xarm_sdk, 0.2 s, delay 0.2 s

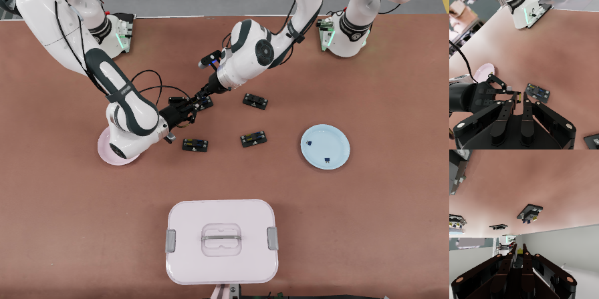R 334 -106 110, -70 61 -37, -67 -74 4, 16. L 320 -89 130, -11 -60 -79, -71 61 -36, 18. Camera 869 28 1034, -35 -3 -94, -1 100 -2
right.set_servo_cartesian([334.0, -106.1, 109.7, 174.2, 67.9, -47.5])
right.set_gripper_position(157)
left.set_servo_cartesian([320.0, -89.5, 130.1, -155.7, -29.4, -142.9])
left.set_gripper_position(176)

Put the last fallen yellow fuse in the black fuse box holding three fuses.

right.set_servo_cartesian([334.1, -106.0, 109.7, 174.3, 67.9, -47.5])
right.set_gripper_position(0)
left.set_servo_cartesian([322.3, -90.4, 129.1, -154.8, -29.4, -144.1])
left.set_gripper_position(175)
